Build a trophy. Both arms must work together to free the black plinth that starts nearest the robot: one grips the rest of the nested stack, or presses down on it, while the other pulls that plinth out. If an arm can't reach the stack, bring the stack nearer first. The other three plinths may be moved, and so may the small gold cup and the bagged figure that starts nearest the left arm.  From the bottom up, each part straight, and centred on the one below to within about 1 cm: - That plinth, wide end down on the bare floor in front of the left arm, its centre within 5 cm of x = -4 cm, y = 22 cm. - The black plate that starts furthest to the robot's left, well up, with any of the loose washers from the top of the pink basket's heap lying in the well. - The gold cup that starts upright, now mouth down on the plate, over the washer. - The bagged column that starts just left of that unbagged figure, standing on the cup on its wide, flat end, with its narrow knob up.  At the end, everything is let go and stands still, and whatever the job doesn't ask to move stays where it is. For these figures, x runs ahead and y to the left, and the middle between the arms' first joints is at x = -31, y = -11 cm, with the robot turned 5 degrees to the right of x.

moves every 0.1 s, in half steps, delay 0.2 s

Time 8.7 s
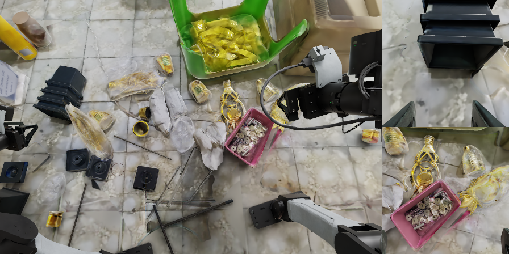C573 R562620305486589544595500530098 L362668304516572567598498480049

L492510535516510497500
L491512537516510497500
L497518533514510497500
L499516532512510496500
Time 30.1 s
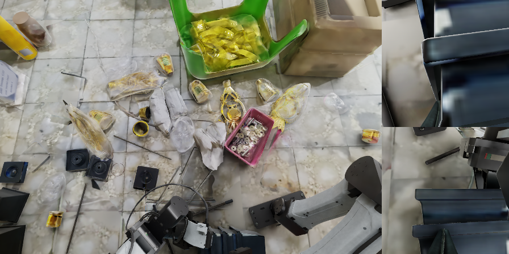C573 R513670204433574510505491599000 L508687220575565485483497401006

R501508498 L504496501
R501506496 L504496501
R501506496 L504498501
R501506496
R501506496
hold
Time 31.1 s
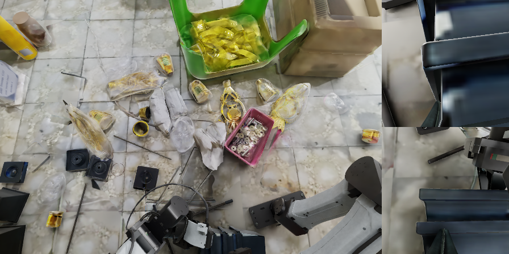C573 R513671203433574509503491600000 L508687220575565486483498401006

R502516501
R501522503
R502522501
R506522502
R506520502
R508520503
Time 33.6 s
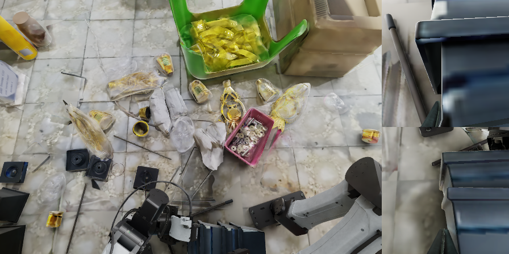C573 R512672202432573506503494600000 L496685225576565491492496400006

R509506510 L476460485507516492496
R509506510 L478434507510508489495
R507506509 L479416522514502486495
R507506509 L485434507510506489495
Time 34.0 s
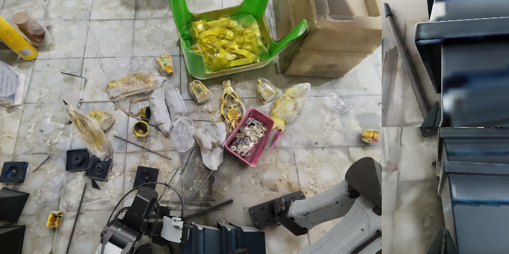C573 R512672202432573506503494600000 L491682226576564492492497400006

R518466509503500497521 L472436513507498486495
R530424506503500497521 L458432527509488482495
R538402514501502498540 L452430540513482477495
R531386509492504505540 L457434536517484476495
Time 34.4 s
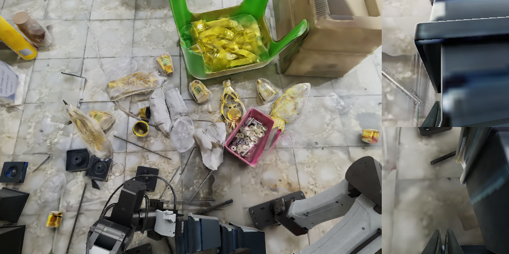C573 R515670204435576509503491600020 L487672234580560503503501400006

R521388512485508512528 L468448518514490478495
R497402531477512515514 L470452517516492480495
R475412546472514518506 L470450523518490479495
R458416557467516520500 L471448528520488480495
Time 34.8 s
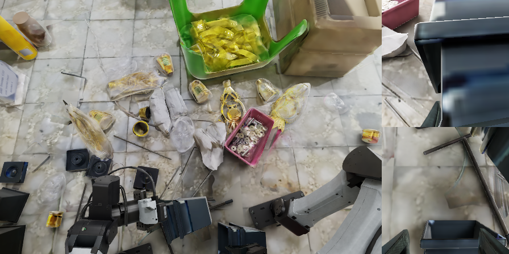C573 R522659207438578508502492600063 L480665243584552519520504402006

R448416556468512523505 L470448532520486480495
R444418548470504523505 L471446534522484480495
R438414543469500527500 L468442542526482480495
R429404538467496533505 L467440543528482480495
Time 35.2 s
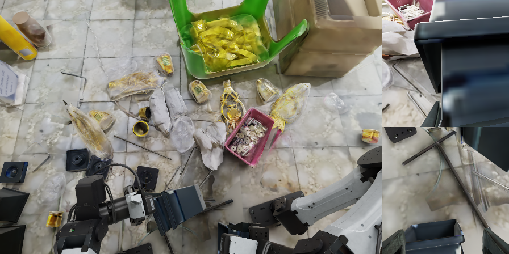C573 R520655222441580509519503598069 L474661249584544532533504406006

R421392535469494540505 L467444543526482482495
R417384536471492545500 L467450543523480483495
R413382541475490546505 L466454541523480483495
R410380548477492547505 L465456543523478483495
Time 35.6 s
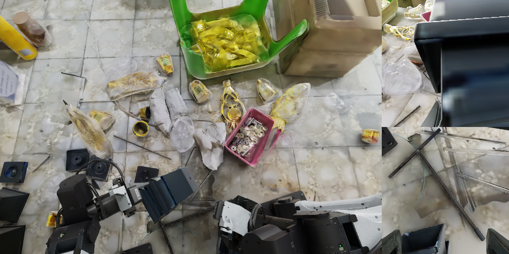C573 R517652234442581502530518594073 L469654258582533547547507412006

R409384552479492546500 L463456544524478485495
R411384559483492547505 L462452548526476488495
R413382564487494547505 L457450548526474488495
R415382571491496548500 L454452551525472490495
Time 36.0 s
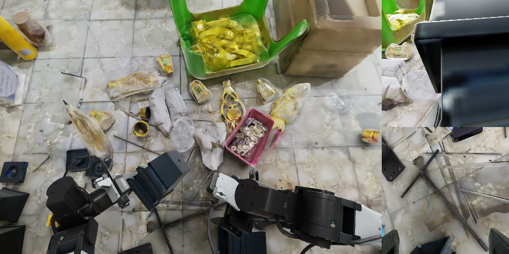C573 R511646243439579492536537586079 L463649265578522559560504420006

R418384575494498545505 L451456554524470492495
R422386580495500543505 L447456559524466494495
R425390585496500541500 L442456562523462495495
R428396587497502537505 L451468546521468501495
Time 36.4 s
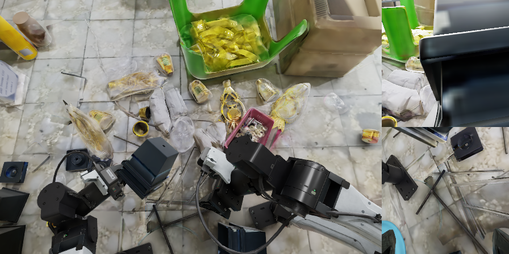C573 R503638253433572485538551577086 L459643272573511567568500426006

R433400586496502535505 L461478531519474507495
R437404586495502532500 L470486519517480511495
R439408586495504530505 L474496514515482512495
R442412583494506528505 L474500512514484514495
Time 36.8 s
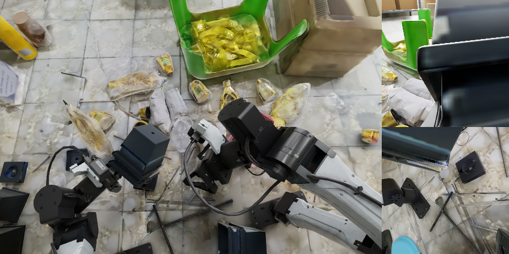C573 R496631266427566481538562568090 L456639276568505573573498432006

R448418575495506526500 L474504512512484513495
R455426565498506525500 L478506509510486512495
R453442547498508523500 L485506507509490512495
R452454534498508523500 L492504504507496511495
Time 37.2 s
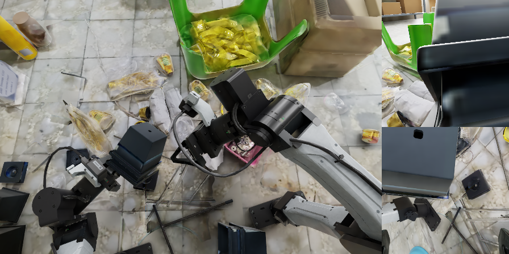C573 R490626275424561479538569561094 L455638277566504575575500434006

R447458528501506522500 L497500501505498508495
R446458532505506523500
R445462529508504524500
R446460527510504525500
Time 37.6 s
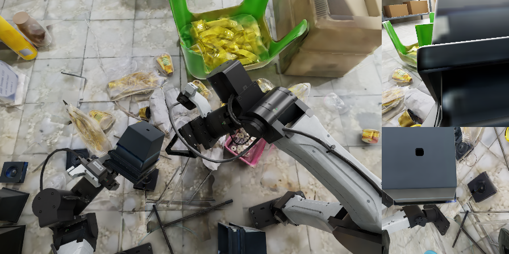C573 R487625278422558477541575551094 L453639278563504578577507437006

R446462525510502525500
R446464525511502523500
R448464526511502523500
R453464524512500521500
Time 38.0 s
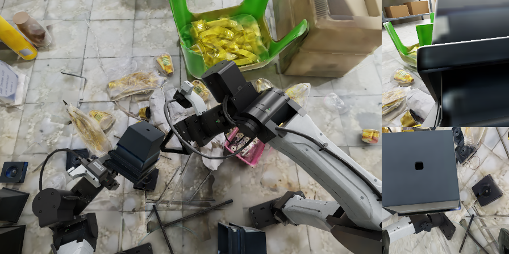C573 R484625278420556477541578547094 L453639278563504578577507437006

R460462522514500520500
R465460521516498521500
R465458519518498521500
R465460519520498522500
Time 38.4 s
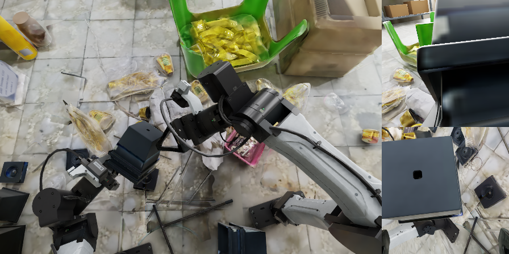C573 R483626279420555477542579545094 L453639278563505578578507437006

R467460520520496522500
R470462519519498519500
R476468519515498516500
R481470517514498514500
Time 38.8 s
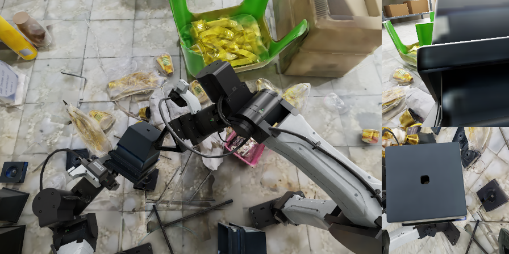C573 R481625279418553478539579547094 L453639277563505578578507437006

R486472514511500510500
R490478509508500507500
R496488505505500504500
hold
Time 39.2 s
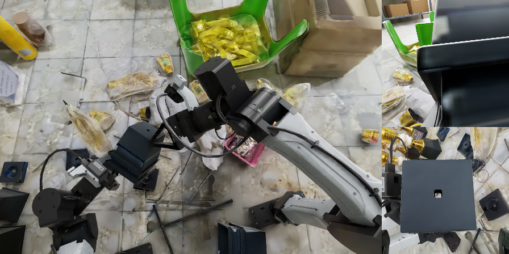C573 R479621281416550480535579551094 L453639277563505578578507437006

hold
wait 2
R474514501499502502500
R446524504499504504500
R443526505499506504500
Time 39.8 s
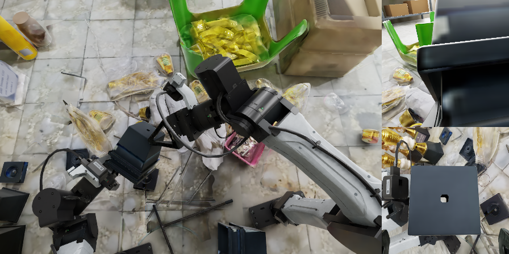C573 R478621281415549480534579552094 L453639277563505578578506437006

R450536508497508501500
R460538511499510497500
R473532511499510497500
R485528512499510496500
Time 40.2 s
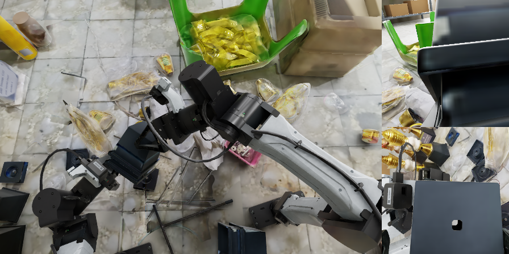C573 R469623280414546479530580551094 L453639277563505578578506437006

R496522511499508496460
R500520513499508496460
R501514504499504497460
R499512502499502497460 L502504501
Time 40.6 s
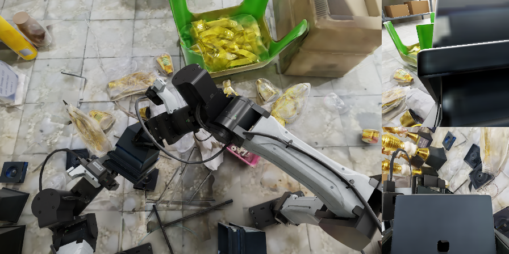C573 R467625281414547481533580551073 L453638278562504578578507438006

R499512502499502497460 L502504501
R499512502499502497460
R500510500 L498508495
R502510501 L493512489
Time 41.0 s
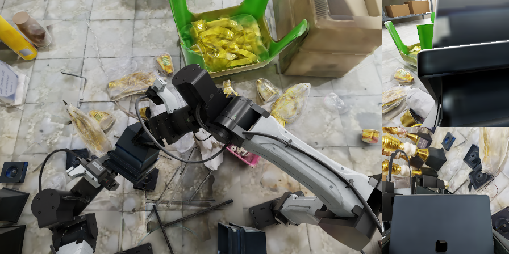C573 R467625281414547482533580550073 L453639278562505578578506438006

R502508501 L490520480
R503508499 L486530469
R504504501 L479538458
R504500501 L480538456
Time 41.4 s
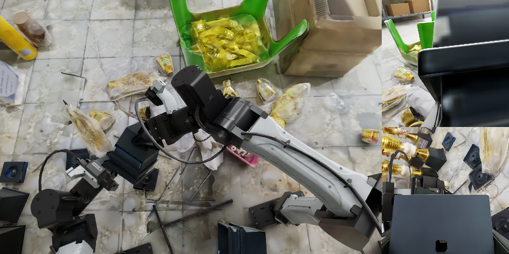C573 R467626281414547482533580550073 L452640277562505578578506438006

R504498499 L485530459
R504498499 L490524462506504502495
R504498499 L493520468506506502495
R503496499 L496518471506506502495
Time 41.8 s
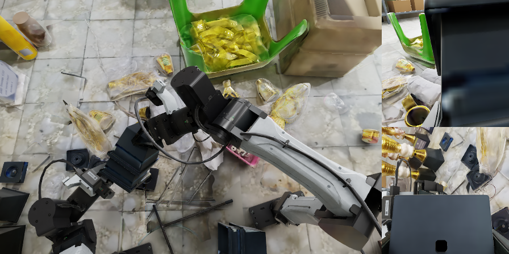C573 R467627281414548483534580550073 L447645272561505579579504439006

R503496499 L499518474503506503495
R502494501 L499522474503504503495
R502494501 L500520477
R502494501 L500522477
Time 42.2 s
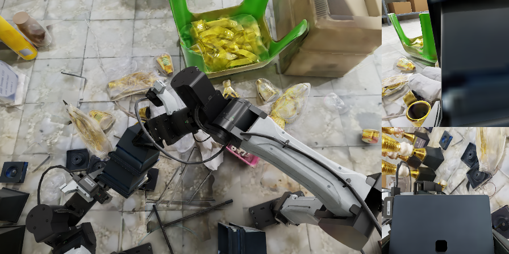C573 R467627281414548482534580549073 L446646269561504579579506439006

R499492502 L500520477
R499492502 L501518479
R497492501 L502516482
R497492501 L505514487
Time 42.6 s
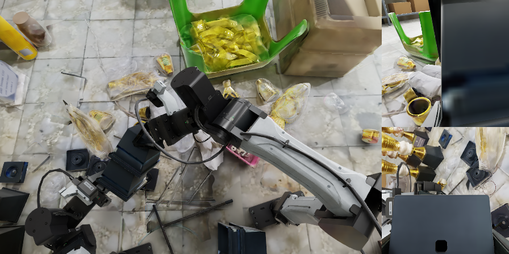C573 R467627281415549481535580549073 L445648267561504579579506439006

R497492501 L505514487
R499494502 L507514488
R499496502 L507516488
R499496502 L506512489
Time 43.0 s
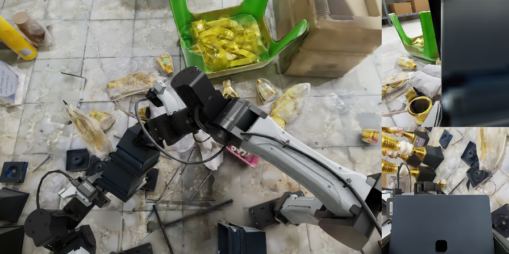C573 R467627281414548481534580549073 L445648267561504579579507439006

R498496499 L505508493
L501504496
L501502498
hold
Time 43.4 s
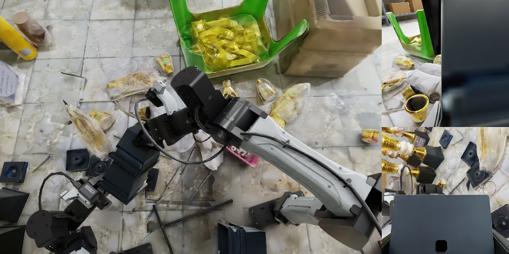C573 R467627281414548481534580549073 L445649266562504578578507438006

hold
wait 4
R526484511
R549472522
R573462526
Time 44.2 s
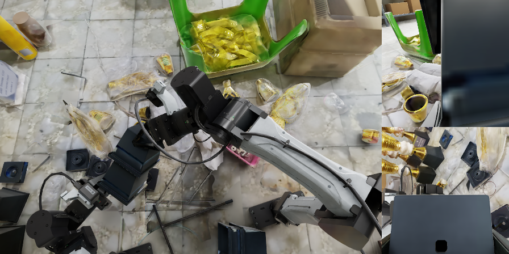C573 R467627281414548482534580550073 L445650266563504578578507437006

R565466515
R570476476509484499490
R575484444520474497490
R565492445517476495490
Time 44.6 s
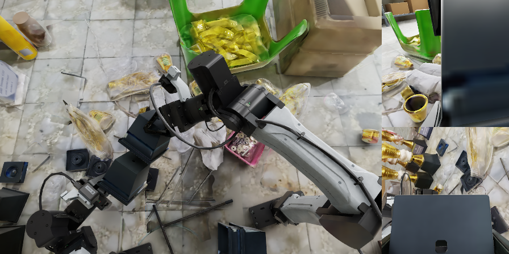C573 R475622288414548485535578551073 L445650266563504578578507437006

R561504437522474493490
R554524426525470490490
R556538416528466487490
R559546408531464484490
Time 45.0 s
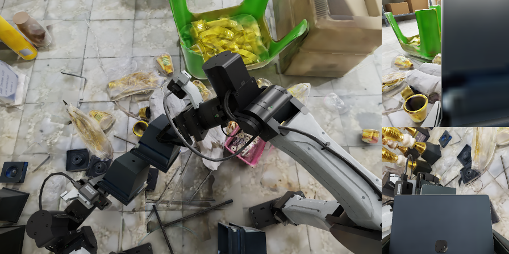C573 R483619281415550482528570566073 L445650266563504578578507437006

R554548403536464483490 L494492517498498499495
R554554403538464482490 L487484536498496499495
R552560404537466481490 L482478551498492499495
R548562407536470483490 L478472562500490500495
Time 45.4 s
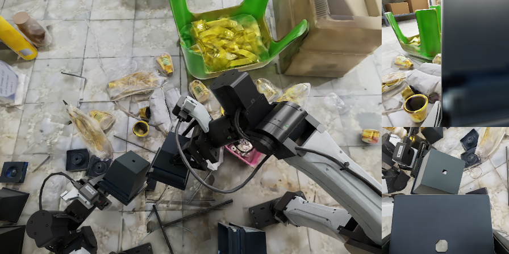C573 R489623268421557478516554582073 L445649266563504578578507437006

R538556429527478484490 L484478551499490497495
R533558433525480484490 L482478549499490497495
R527560435524482485490 L482474551500490500495
R526566428524482485490 L481470553504490501495
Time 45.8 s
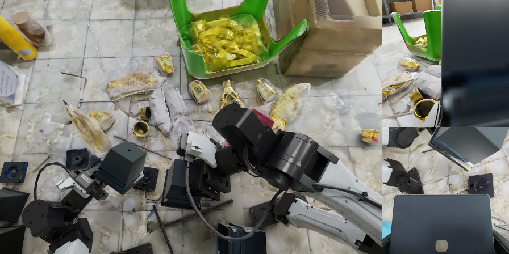C573 R494627256426563477505539592073 L442647273560505580579505440006

R521562429526484488490 L488478540502492501495
R513558435529486491490 L492488527499492497495
R509560435528488493490 L495488519
R505548462522496493490 L496488518
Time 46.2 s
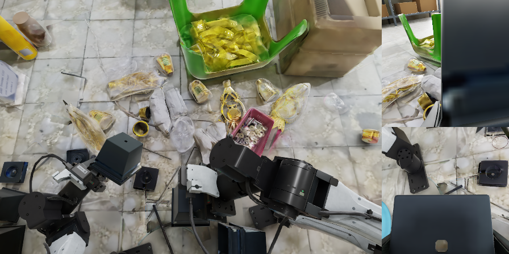C573 R497635242433570475493528596073 L441645277558505581581507442006

R504548465521500495490 L496488516
R502548460523500495490 L498488516
R506558441524494494490 L497490514
R505546463518500496490 L499494508
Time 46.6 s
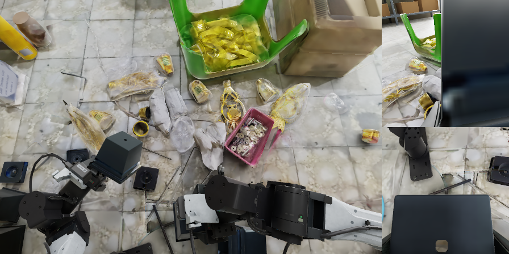C573 R497642232437574477484516597073 L441644278558505582581506442006

R501550475518506498490 L499498504
R499558472518506498490
R504570455518500498490
R501554473513504498490
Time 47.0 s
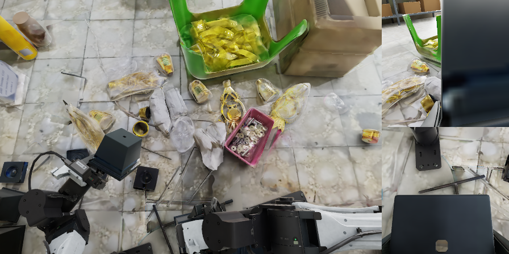C573 R498649222441578479476508597073 L440644279557505582582505443006

R498562487511510500490
R494574494510512502490
R497598484509508499490
R496578492507508498490
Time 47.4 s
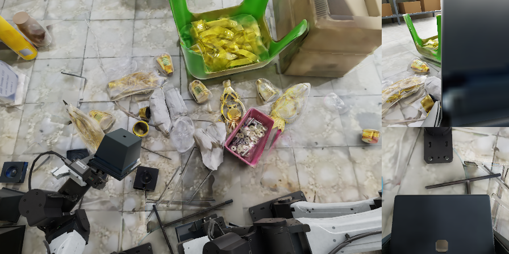C573 R499657216441579481472503596073 L440644279557505582582505443006

R492572497504510501490
R490572498502512505490
R495584496503510503490
R498576499502510501490
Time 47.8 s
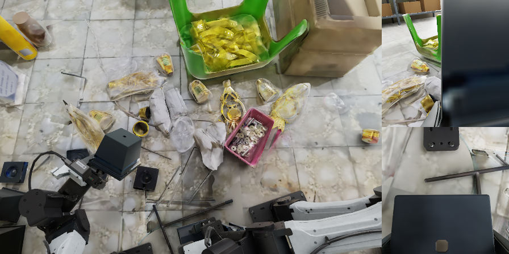C573 R499667214443580482472501596073 L440644279557505582582505443006

R494554504501510503490
R492530505501510504490
R497522508501510503490
R502518507502510501524
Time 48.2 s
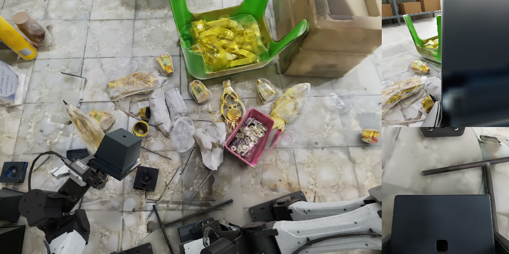C573 R498677212442580482472501596073 L440644279557504582582506443006

R507522509503508499524
R511524510503508497521
R515528512504508495500
R514522509504506495500
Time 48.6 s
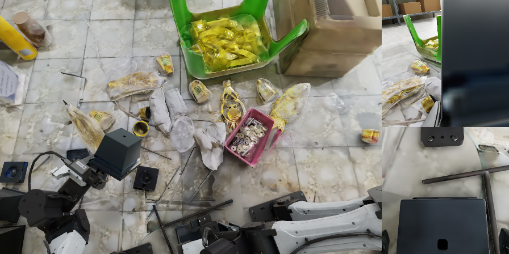C573 R497676212440578482473501596095 L440644279557504582582506443006

R506512506503504497500
R502476505
R501444504
R501416503
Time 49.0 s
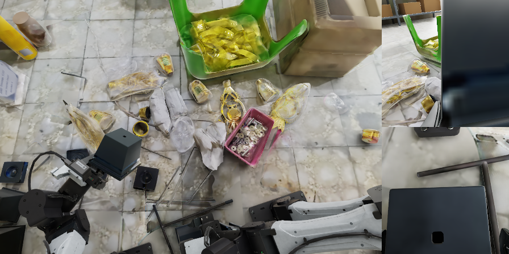C573 R498679213441579485475500597095 L440644279557504582582506443006

R493398519493504502500
R497406539489508500500
R502426554485510495500
R502440560481510493500
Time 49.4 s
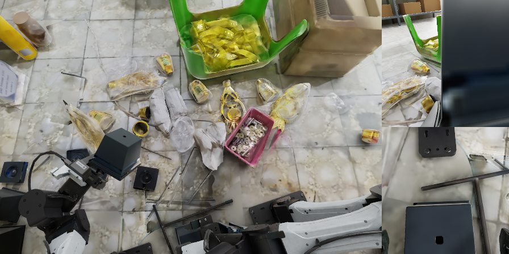C573 R495665215437576486479501598095 L440644279557504582582506443006

R498444559476506496500
R495444560473504499500
R492444557472502501500
R488444551470500502500
